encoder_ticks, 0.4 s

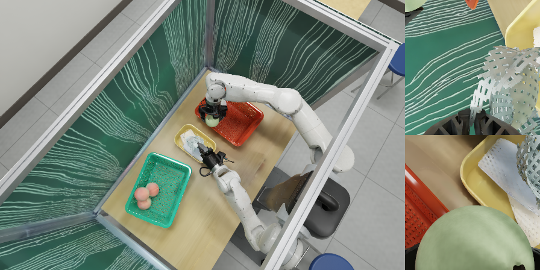R joints 10 -70 -24 -44 39 -26 86, 520 -118 200, -21 27 -94, 72 69 4, 74. L joints 94 -84 -69 -117 104 -5 -35, 498 37 188, 92 -28 -27, -15 37 -92, 2. Camera 346 213 1296, 15 -20 -97, -80 -60 1
2159,1252,1771,1545,2492,1754,3028,74,3117,1091,1267,722,3227,1995,1653,2

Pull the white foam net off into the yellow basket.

2159,1252,1771,1545,2492,1754,3029,33,3094,1037,1293,837,3295,2095,1673,0
